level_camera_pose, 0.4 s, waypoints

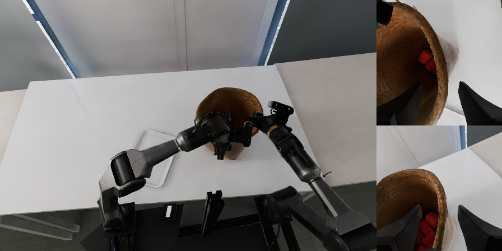R 262 717 479, -5 54 84, 94 30 -13, 56. L 123 729 396, 28 89 35, -17 40 -90, 55. Camera 972, -2 85 53, 100 2 0
R566679370495554584594530487056 L531682349528589535483540410055

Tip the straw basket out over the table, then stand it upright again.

R565685376494554584594531486055 L533689351528590534484539409055
